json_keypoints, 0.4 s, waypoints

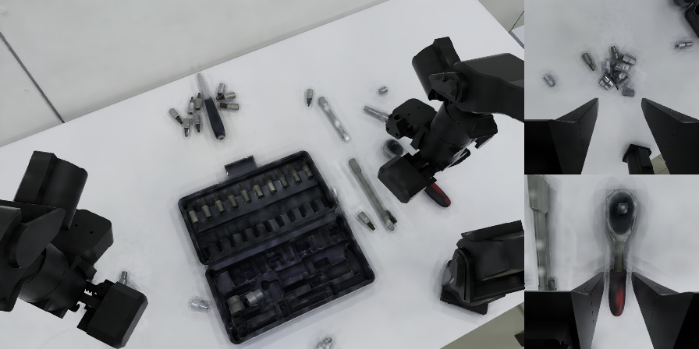R 179 -350 18, -2 0 -100, 19 -98 0, 32. L 190 182 101, -1 1 -100, -76 -65 0, 50. Camera -5 26 703, 39 -18 -90, -43 -90 0
{"right": {"points": [181.4, -349.7, 138.4, 173.7, -324.4, 18.4, 183.8, -375.5, 18.3]}, "left": {"points": [192.0, 180.5, 221.4, 164.0, 159.7, 101.4, 216.9, 204.9, 101.4]}}

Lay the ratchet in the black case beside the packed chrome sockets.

{"right": {"points": [181.7, -349.6, 131.0, 173.7, -324.4, 11.1, 183.7, -375.4, 11.0]}, "left": {"points": [192.1, 180.5, 221.4, 164.0, 159.8, 101.4, 216.8, 204.8, 101.4]}}
